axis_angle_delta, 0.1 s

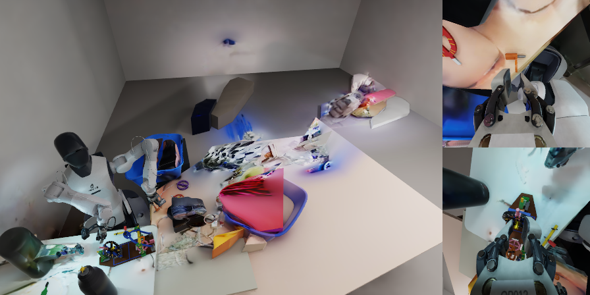R 460 -51 258, 16 -42 -89, -99 -1 -17, 19. L 228 364 97, 2 -1 -100, 34 -94 1, 16. Camera 1532 217 1658, -66 42 -62, 53 85 0

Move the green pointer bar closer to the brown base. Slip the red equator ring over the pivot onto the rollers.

right position: -0.1 0.5 0.9; rotation: 0.46 -0.78 0.43 0.4; gripper: 2.0
left position: 0.0 0.0 0.0; gripper: 1.7
